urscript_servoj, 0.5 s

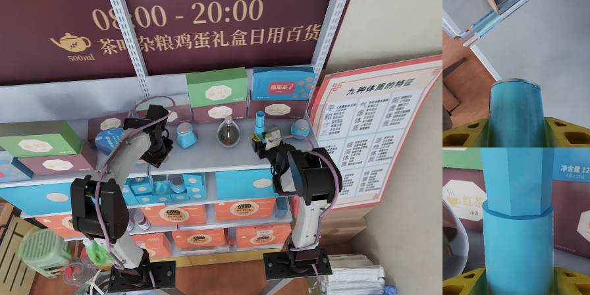R joints 2 110 30 78 -17 -4, 443 -190 77, 95 31 -4, 31 -95 6, 41. L joints -14 97 83 -62 -8 -69, 357 182 99, 26 8 -96, 81 -56 17, 34. Camera -153 -19 867, 57 -2 -82, -7 -100 -3
servoj([0.0291, 1.9221, 0.5234, 1.3577, -0.2899, -0.0682]) # right
rq_move(144) # right
servoj([-0.2444, 1.7014, 1.4489, -1.0778, -0.1389, -1.2112]) # left
rq_move(164) # left

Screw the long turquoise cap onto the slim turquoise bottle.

servoj([0.1440, 1.5937, 0.4278, 1.2079, -0.1986, -0.0614]) # right
rq_move(255) # right
servoj([-0.1446, 1.6740, 1.5139, -1.2384, 0.1536, -1.2992]) # left
rq_move(254) # left
